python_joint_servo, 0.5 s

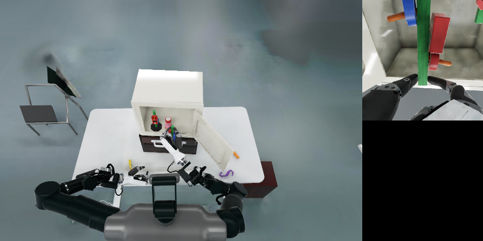R joints 39 -9 43 124 106 21 29, 412 -4 414, 96 -13 26, 12 99 5, 13, tips 9 119 202, 7 161 209, -5 121 139, -23 127 137, -41 133 146. L joints -50 67 -9 -118 -118 29 4, 301 148 140, 84 -42 -34, -54 -52 -66, 27, tips 4 110 199, 6 166 204, 14 120 137, 31 123 129, 49 129 136. Camera -140 -47 1267, 57 0 -82, 2 -100 1
right.servo_j([0.681, -0.151, 0.753, 2.169, 1.856, 0.375, 0.506])
right.gripper.move(0.013)
right.move_thumb(0.009, 0.119, 0.202)
right.move_index(0.007, 0.161, 0.209)
right.move_middle(-0.005, 0.121, 0.139)
right.move_ring(-0.023, 0.127, 0.137)
right.move_little(-0.041, 0.133, 0.146)
left.servo_j([-0.879, 1.161, -0.153, -2.053, -2.051, 0.511, 0.078])
left.gripper.move(0.027)
left.move_thumb(0.004, 0.110, 0.199)
left.move_index(0.006, 0.166, 0.204)
left.move_middle(0.014, 0.120, 0.137)
left.move_ring(0.031, 0.123, 0.129)
left.move_little(0.049, 0.129, 0.136)

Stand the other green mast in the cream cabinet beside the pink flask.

right.servo_j([0.777, 0.096, 1.059, 1.782, 1.740, 0.211, 0.639])
right.gripper.move(0.000)
right.move_index(0.007, 0.160, 0.209)
left.gripper.move(0.032)
left.move_index(0.006, 0.165, 0.204)
